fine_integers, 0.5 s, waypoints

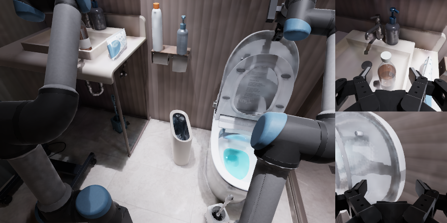R 792 -243 947, 70 0 -72, 72 -1 70, 85. L 561 678 1051, 77 25 -58, 31 -95 0, 65. Camera -196 -1 1234, 71 21 -67, 28 -96 0
79203,-24276,94658,17783,17577,7209,8493,56073,67793,105142,-26443,-4174,-13605,6495

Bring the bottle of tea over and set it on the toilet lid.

79533,-24265,94374,17697,17697,7188,8493,56621,69046,105376,-26251,-4440,-13691,6500
